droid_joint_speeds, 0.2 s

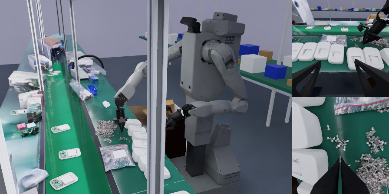R joints -63 -15 88 59 -19 -43 51, 659 62 40, 0 24 -97, 99 -14 -3, 4. L joints -30 3 4 -125 4 26 1, 451 256 139, 93 1 -36, 1 -100 -1, 89. Camera 1057 1634 883, -32 -88 -34, -94 34 0

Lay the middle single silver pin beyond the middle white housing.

[-0.01, -0.20, 0.05, 0.27, 0.00, -0.01, 0.12, 1.00, 0.00, 0.00, 0.00, 0.00, 0.00, 0.00, 0.00, 0.01]
